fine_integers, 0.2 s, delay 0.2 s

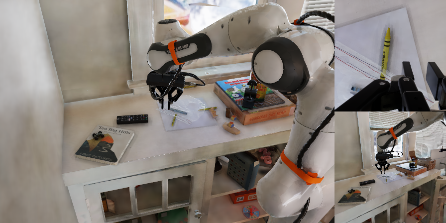R 589 -4 87, 2 1 -100, 70 72 2, 22. Camera -165 555 714, 66 -49 -57, -60 -80 0
58937,-397,8740,11718,28960,247,2158

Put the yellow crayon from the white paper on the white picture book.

57608,-2769,8963,12946,28529,95,2135
